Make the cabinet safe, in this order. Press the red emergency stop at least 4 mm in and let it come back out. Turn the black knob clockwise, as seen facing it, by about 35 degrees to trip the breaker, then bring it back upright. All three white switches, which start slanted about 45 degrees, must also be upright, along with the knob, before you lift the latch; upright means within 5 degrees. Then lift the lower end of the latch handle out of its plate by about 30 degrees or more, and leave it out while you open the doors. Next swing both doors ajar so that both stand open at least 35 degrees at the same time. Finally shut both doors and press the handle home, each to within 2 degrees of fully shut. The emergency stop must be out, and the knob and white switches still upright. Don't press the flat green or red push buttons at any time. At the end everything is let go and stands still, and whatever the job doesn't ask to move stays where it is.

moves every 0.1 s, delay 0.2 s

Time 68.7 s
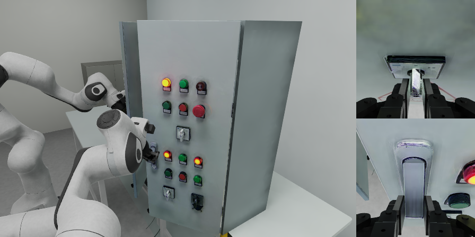C523 R473626441522576561594500465018e441609289 L444631527559580489484498401013e317550465

R497500491502498499490 L498498500
R498500494 L498498500
R498500496
R499500498 L500498499499498498490
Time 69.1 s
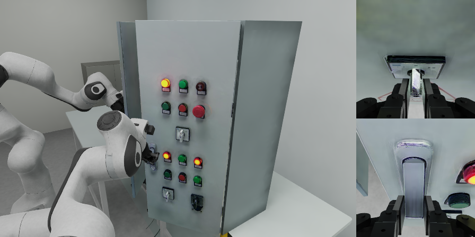C523 R472626439520576561595500468018e438609287 L443631527558580487481498402013e317550465

R499500498 L500498499499498498490
R499500498 L501498499499498498490
R499500498 L501498499499498498490
R499500498 L501498499499497498490
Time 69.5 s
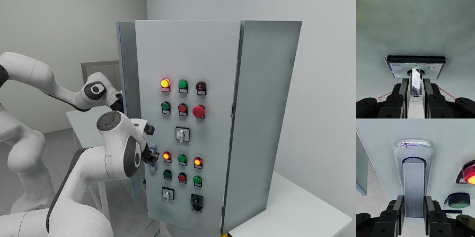C523 R472626438520576561595500468018e437609287 L443631527558580486481498402013e317551465

R499500498 L501498499499497498490
L501498499499497498490
L501498499499497498490
L501498499499497498490
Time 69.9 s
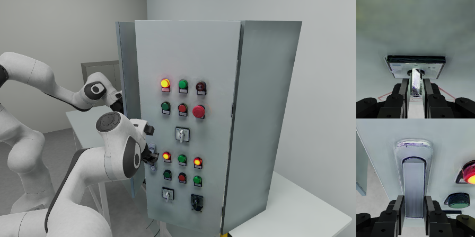C523 R472626438521576562595500468018e436609286 L443631527558580486480498402013e317551465

L501498499499497498490
R500500502 L501498499499497498490
R500500503 L501498499499497498490
R500500503 L501498499499497498490
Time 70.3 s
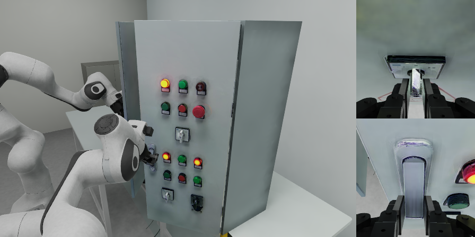C523 R472626437522575563595499468018e434608286 L443631527558580486480498402013e317550465

R501500511500504502490 L506498497499494498490
R503500519500507501490 L511498496499490498490
R507500533500513501490 L519498494499484498490
R511500545500517501490 L527498492499479498490
R516500553499520500490 L532498493500476498490
R519500558498521500490 L534498493499475498490
R523500558498522499490 L535498496499475498490
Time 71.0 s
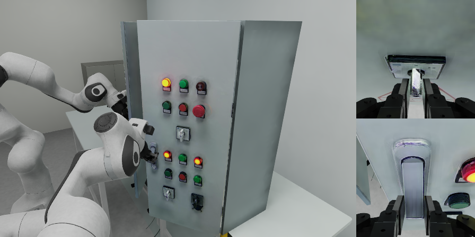C523 R473626443526574562592502460019e436601290 L446631526560580492490498401013e318550464

R525500557499522499490 L534498497499476498490
R528501555499522498490 L534498499500476499490
R530501553500522497490 L533499501500476499490
R533501551500522497490 L533499503500476499490
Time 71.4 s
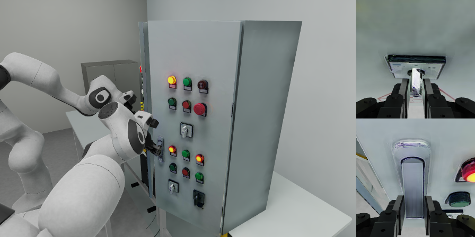C523 R478626456536576555582502443019e443583305 L454631525561579505512497401013e324549462

R534501549500522497490 L534499505500477499490
R535501545499521496490 L532499506500478499490
R534501540499520496490 L529499507500480498490
R530501533499517496490 L524499507500483498490
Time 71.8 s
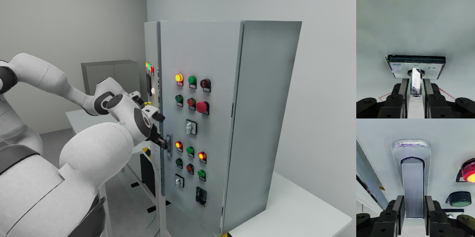C523 R486626468544576547570503428019e445569322 L463631525557580518532498405013e333548460

R526501527499514496490 L520499506500486497490
R522501521498512496490 L517499506500488498490
R516501516498509496490 L513499505500491498490
R512501512498507497490 L510499504500493498490
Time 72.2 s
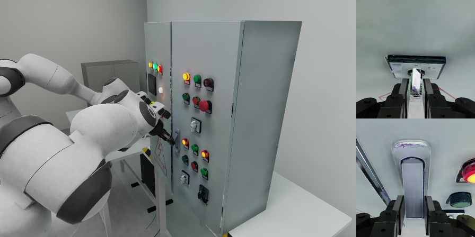C523 R493626477551576540558504419019e444563336 L469631527554580526546498411013e340548459

R510501509498505497490 L508499503500495498490
R510502509501504492490 L507499503501496498490
R511504509504504487490 L506499503501497498490
R510504508504503487490 L505499503501497498490
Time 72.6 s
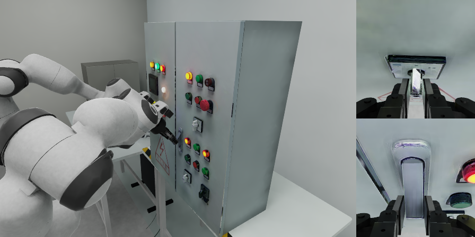C523 R496626479553576538554504416019e444561341 L471631527553580528551497414013e342548459

R509505507506503484490 L506499503501498498490
R508505506507502481490 L506499503501498498490
R508506506509502479490 L506499503
R508506506509501478490 L505499503
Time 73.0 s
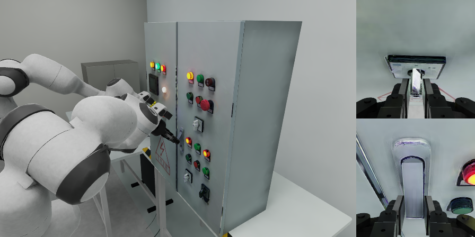C523 R499627481562567541553504415019e441559344 L472631527553580529551497414013e343548459

R507504505506501484490 L505499503501498498490
R505503504503501489490 L504499503501498498490
R504502503501500493490 L504499503501498498490
R503502502500500494490 L504499502501498498490
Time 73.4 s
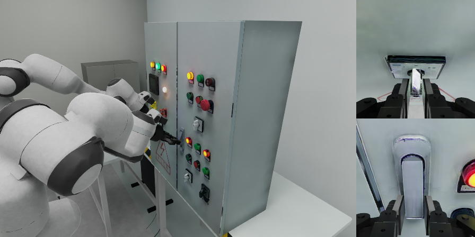C523 R500628482571555545552503415019e438557346 L472631528553580529551497414013e343548459

R503502502500500494490 L504499502501498498490
R503502502500500494490 L504499502501498498490
R503502502500500494490 L504499502501498498490
R503502502500500494490 L504499503501498498490
R503502502500500494490 L503499502
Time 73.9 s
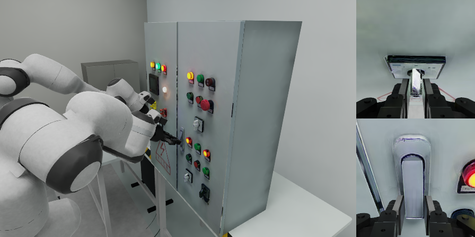C523 R500628482571554545552503415019e438557346 L472631528553580529552497414013e343548460

R502502502499500495490 L502499502
R502502502499500496490 L502499502
R502502502499500496490 L501499502
R502502502499500496490 L501499502
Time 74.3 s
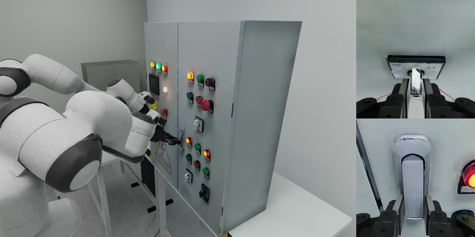C523 R500628482572552545552503415019e437556347 L473631528553579529553496415013e344548459

R502502502499500496490 L501499502
R502502502499500496490 L501499502
R502502502499500496490 L501499502
R502502502500500497490 L501499502
R501502501 L501499502
L501499502
L501499502
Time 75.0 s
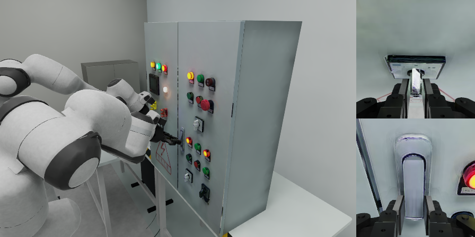C523 R500628482573551545552501415019e436556348 L473631528553579529553496415013e344548459

L501499502
R500501500500500500526 L501499501501499500540
R499501500500500500526 L500499501501499500540
R499501500500500500526 L500499501501499500540
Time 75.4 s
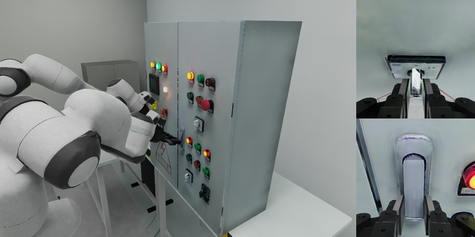C523 R501628482573550545552501415019e436556348 L473631528553579530553496415013e344548459

R500500500500500500518 L500500500500500500531
R500500500500500500506 L500500500500500500518
L507501497500501500505
L508501494
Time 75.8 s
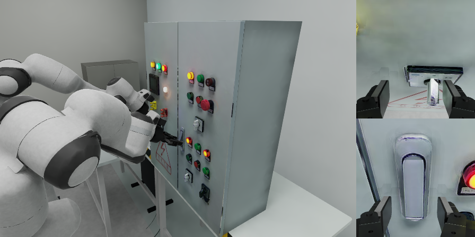C523 R501628482573550545552501415045e436556348 L472629533553578532555498416053e344548460

L508502494e503500503
L508502494
L508502494
R494502496501500497500 L506502488
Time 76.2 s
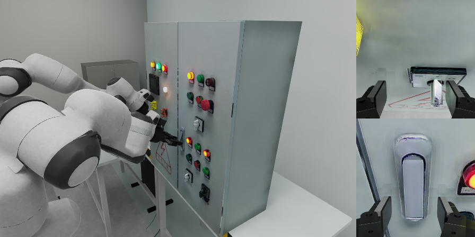C523 R501628482573550545552502414044e436556348 L472629533553578533554499416056e344548460

R488504493502499494500 L505502483
R483507489503500493500 L501501476
R481508485503501493500 L496501470
R487504487502501496500 L489501464
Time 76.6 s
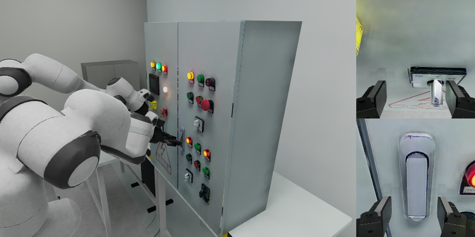C523 R499628483575547547553501415044e436556348 L472629533553578533554499416056e344548459

R493500489 L481504458
R500500500500500500500 L500500500500500500500
R500500500 L500500500
L500510500
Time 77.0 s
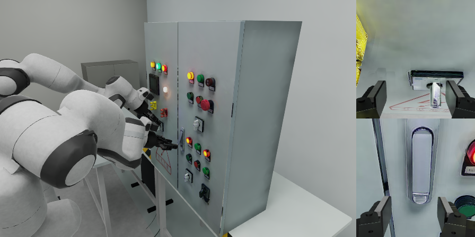C523 R495631481576544547553499415044e435555347 L472624533555576535555499416056e343548458

L499519494498501503500
L499519494498501503500
Re500500500 L499519494498501503500
Re500500500 L499519494498501503500
L499519494498501503500
L499519494498501503500
L498521491497502504500
L497523489497502505500
L496524484497503506500
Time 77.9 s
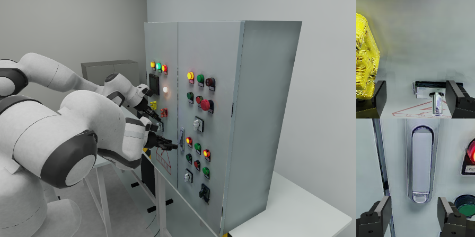C523 R495632481576544547553499415044e435555347 L472622535555575536556499417056e342548457

L496524480497503506500
L495524477497504507500
L494524475497504507500
L493524474497504507500
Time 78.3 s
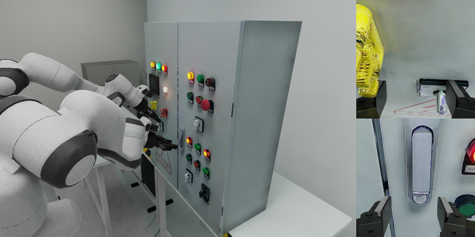C523 R495632481576544547553500415044e435555347 L471623535554576536556499417056e343548458

L492524473497504507500
L489522471497504507500
L486521470498504506500
L482518468498504505500
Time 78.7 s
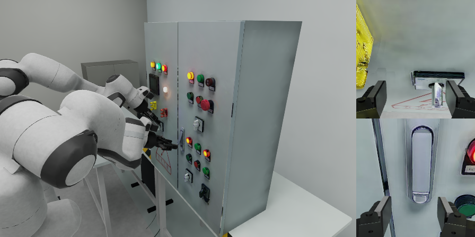C523 R495632481576544547553500415044e435555347 L471625533552578534555500417056e343548457

L478515466498503504500
L474512464498503504500
L471510463498503503500
L469509463497502503500
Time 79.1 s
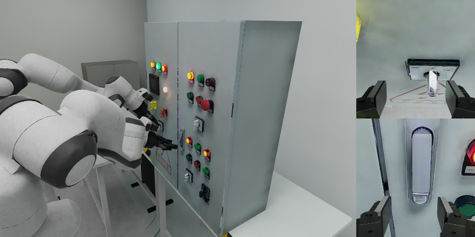C523 R495631481576544548553500415044e435555347 L469627530551579534554501416056e341548455

L470510464496502502500
L472510466496502502500
L476512469496503502500
L478513471496503502500
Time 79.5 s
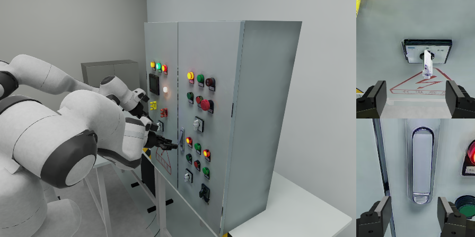C523 R495631481576544548553500415044e435555347 L464626526551579534554501416056e336549451

L480513472496503502500
L481513472496503502500
L481513471496503502500
L481513472496503502500
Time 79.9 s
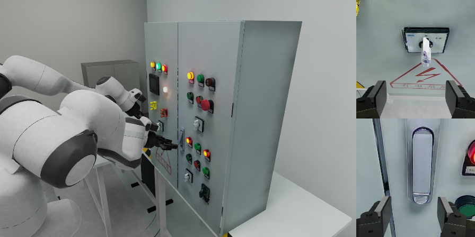C523 R495631481576544548553500415044e435555347 L461626524551578535554501416056e333550448

L483513474496503503500
L484513476496503503500
L486513477496503502500
L488513478496503502500
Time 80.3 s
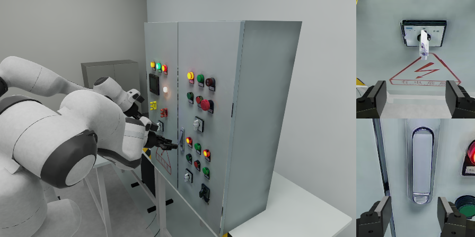C523 R495631481576544548553500415044e435555347 L460626522551578535554502416056e331550447

L489514478495503502500
L489513478495503502500
L489513478495503502500
L489514478496504502500
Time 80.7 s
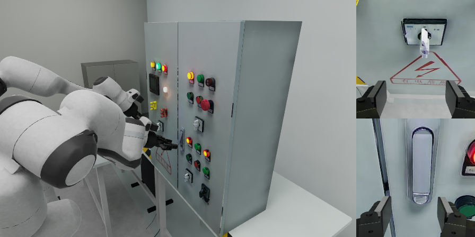C523 R495631481576544548553500415044e435555347 L459626522551578535555502416056e330550446

L489514478496504502500
L489514478496503502500
L489513479496503502500
L489513479496503502500
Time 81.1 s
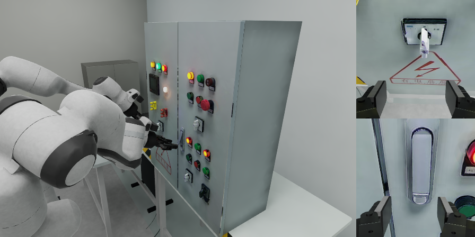C523 R495631481576544548553500415044e435555347 L459626522551579535554501416056e330550447

L489513479496503502500
L489513479496503502500
L500500500500500500500
L500500500
L501498503
L501500502
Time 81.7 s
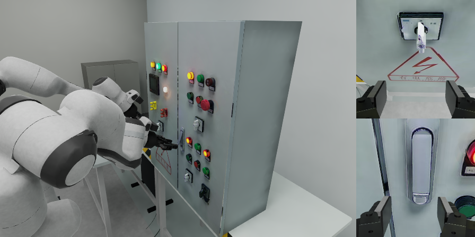C523 R495631481576544548553500415044e435555347 L459627521551579534554501416056e330550446

hold
hold
R500500500500500500460
R500500500500500500460
R500500500500500500460
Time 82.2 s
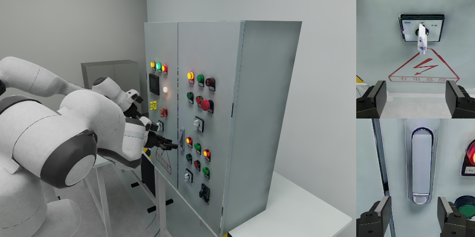C523 R495631481576544548553500415044e435555347 L459626521551579534554501416056e330550446

R500500500500500500472
R500500500500500500486
hold
hold
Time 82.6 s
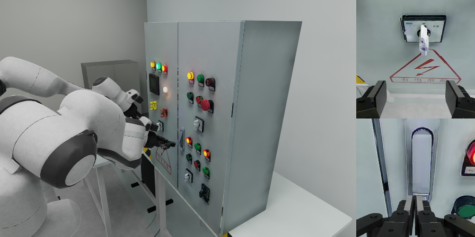C523 R495631481576544548553500415002e435555347 L459626522551579535554502416056e330550446

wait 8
R503499500
R506498501
R509496502501501499499
R512495503
R512496504
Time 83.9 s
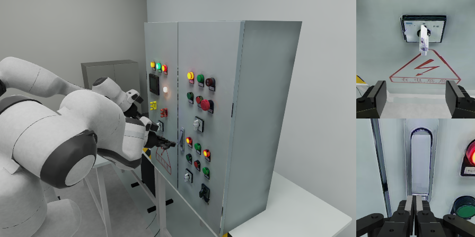C523 R495631481577543547553500415001e435555347 L459626522551579535554502416056e330550446

R511497505
R509499506
R507500508
R506500510
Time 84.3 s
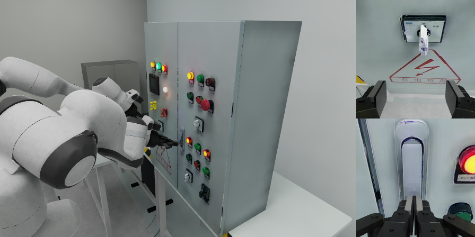C523 R498630480578543546551500414001e435555347 L459626522551579535554502416056e330550446

R505500511
R505500511
R505500511
R505500510
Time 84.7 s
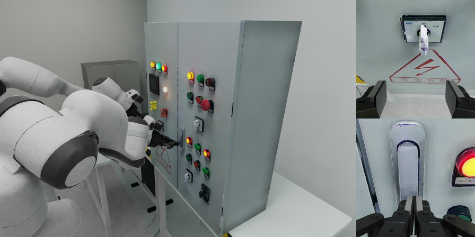C523 R500630480577543546551501414001e435555348 L459626522551579535554502416056e330550446

R504499510
R504499510
R504499510
R504499510
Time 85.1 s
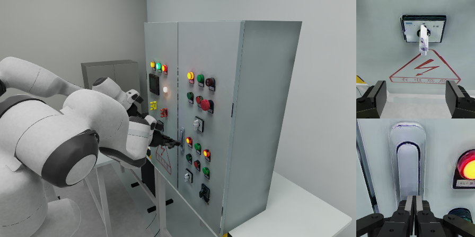C523 R500630481577543546551501414001e435555349 L459626522551579535554502416056e330550446

R504499510
R504499509
R503499509
R502499509
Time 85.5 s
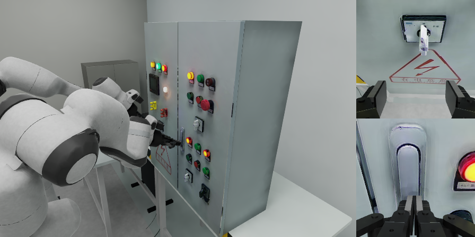C523 R501630481577543546551501414001e435555349 L459626522551579535554502416056e330550446

R502499508
R502499508
R502500508
R502500508
R502500508
R502500508
R502500508
R501499507
R500499505
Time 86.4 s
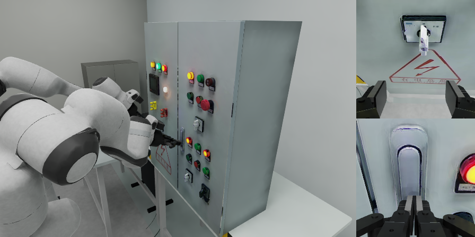C523 R501630482577543547552500414001e435555350 L459626522551579535554502416056e330550446

R500500500
hold
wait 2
R497501498500500500540
R493501496500500500540
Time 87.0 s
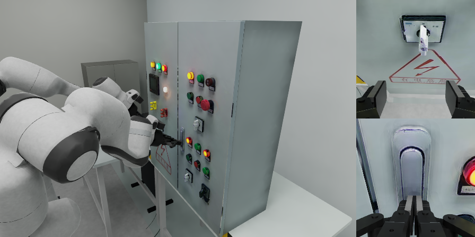C523 R502630483577543547552500415001e435555351 L459626521551579535554502416056e330550446

R489502493500500500540
R486503490500500500530
R481502484500501500519
R478500480500501500507
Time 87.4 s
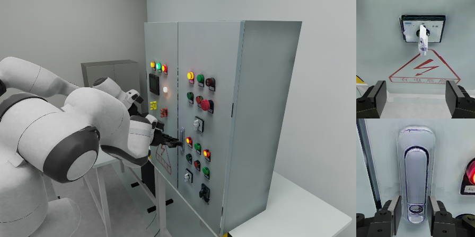C523 R500630483577543548553500415038e434555351 L459626521551579535554501416056e330550446

R481499480
R481497480
R483495479502502502500
R483494479502502503500
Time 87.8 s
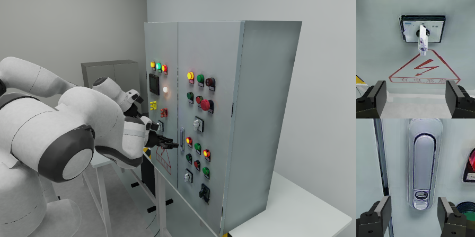C523 R495631481578542547553497415045e433554349 L459626521551579535554501416056e330550446

R484494479502502503500
R485494480502501503500
R486495480502502503500
R487495480501502503500
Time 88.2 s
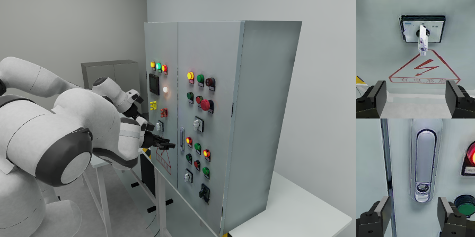C523 R492630480578541548553497415045e432554346 L459626521551579535554501416056e330550446

R487495480501502503500
R488495481501502503500
R491495482501502504500
R493496483501502504500
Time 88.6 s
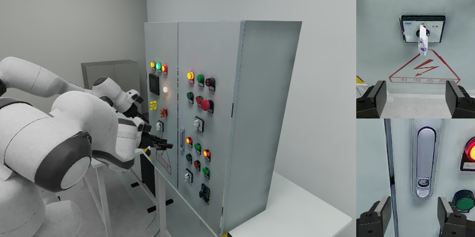C523 R489630479578540548553498415045e433555343 L459626521551579535554501416056e330550446

R495496483500502504500
R496496484500502503500
R496497484500502503500
R496497485500502503500
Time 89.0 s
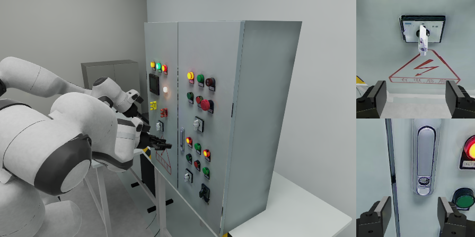C523 R488629478578540549553499415045e433555342 L459626521551579535554501416056e330550446

R496497485500502503500
R496496485500502503500
R496496485500502503500
R496496485500502503500
R496496485500502503500
R496496485500502503500
R496496486500501503500
R496496490
R498495494
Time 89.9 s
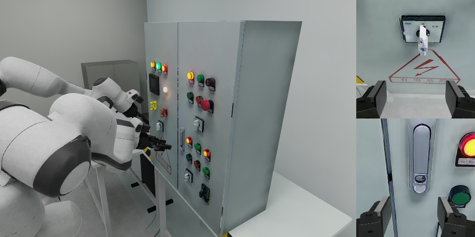C523 R487630476578541547552499415045e433556340 L459626521551579535554501416056e330550446

R499495497
R500495499
R500496499
R500496499
